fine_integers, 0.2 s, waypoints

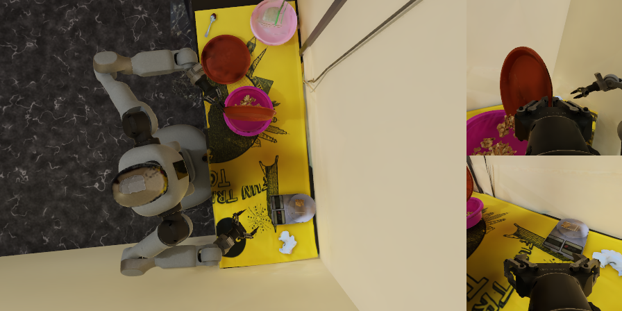R 299 -342 130, 78 22 -59, 29 -96 3, 102. L 336 183 228, 33 -94 -1, -92 -33 22, 9. Camera 324 30 1994, -1 -3 -100, 95 -32 0
29929,-34194,13043,-26774,-4166,-13673,10180,33611,18266,22787,15285,-8439,12920,898

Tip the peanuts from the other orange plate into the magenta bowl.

29929,-34194,13043,-26774,-4166,-13673,10180,34305,19808,22549,15118,-7535,12623,0
